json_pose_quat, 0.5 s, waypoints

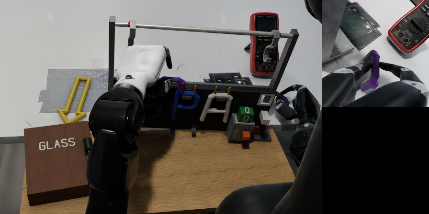R 600 -296 33, 83 35 -43, 54 -68 50, 10, tips -6 93 167, -6 131 175, -16 96 119, -34 97 119, -51 98 109. L 488 44 209, 46 -55 -70, 80 -7 59, 22, tips -14 96 169, -15 144 176, 1 103 122, 22 107 121, 38 110 118. Camera -115 202 719, 70 -17 -70, -14 -98 10
{"right": {"position": [0.600, -0.296, 0.033], "rotation": [0.050, 0.748, 0.397, 0.529], "gripper": 0.010, "thumb": [-0.006, 0.093, 0.167], "index": [-0.006, 0.131, 0.175], "middle": [-0.016, 0.096, 0.119], "ring": [-0.034, 0.097, 0.119], "little": [-0.051, 0.098, 0.109]}, "left": {"position": [0.488, 0.044, 0.209], "rotation": [0.389, 0.732, 0.559, 0.018], "gripper": 0.022, "thumb": [-0.014, 0.096, 0.169], "index": [-0.015, 0.144, 0.176], "middle": [0.001, 0.103, 0.122], "ring": [0.022, 0.107, 0.121], "little": [0.038, 0.110, 0.118]}}

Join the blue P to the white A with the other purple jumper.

{"right": {"position": [0.530, -0.304, 0.139], "rotation": [0.009, 0.711, 0.458, 0.533], "gripper": 0.000}, "left": {"gripper": 0.028, "index": [-0.014, 0.143, 0.176]}}
